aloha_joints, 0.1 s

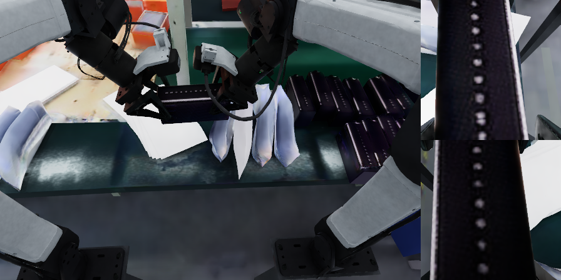R joints 22 94 81 -61 -35 -63, 287 -41 195, -1 62 -79, 100 0 -1, 47. L joints -18 93 83 -68 38 68, 279 62 206, -5 -63 -77, -100 1 5, 72. Camera -74 -10 571, 57 -4 -82, -5 -100 1
[-0.313, 1.630, 1.441, -1.193, 0.660, 1.185, 0.74, 0.380, 1.643, 1.410, -1.066, -0.617, -1.098, 0.48]

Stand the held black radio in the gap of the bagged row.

[-0.351, 1.607, 1.388, -1.086, 0.627, 1.125, 0.66, 0.380, 1.643, 1.410, -1.065, -0.617, -1.098, 0.03]
